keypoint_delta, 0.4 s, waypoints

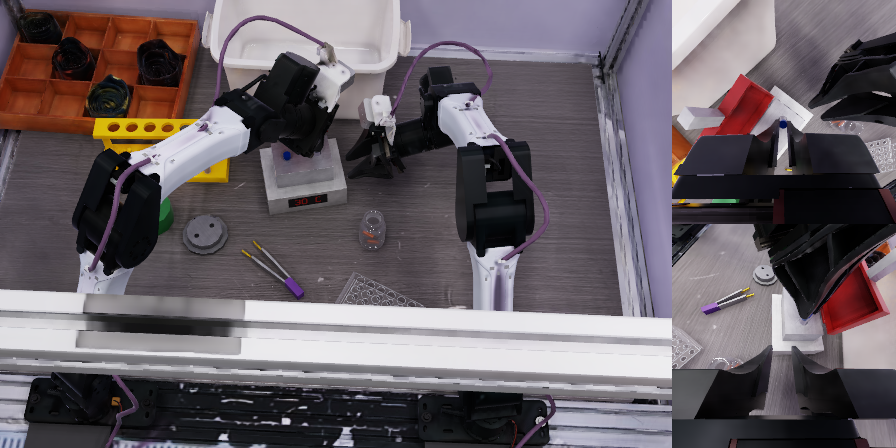R 34 1177 798, -94 33 -9, -14 -13 98, 30. L -28 1151 828, 46 73 51, 74 0 -67, 11. Camera 1284, 0 87 50, 100 0 0

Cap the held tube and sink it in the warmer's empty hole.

R500500500501501496499499504 L500512499492498510509498495
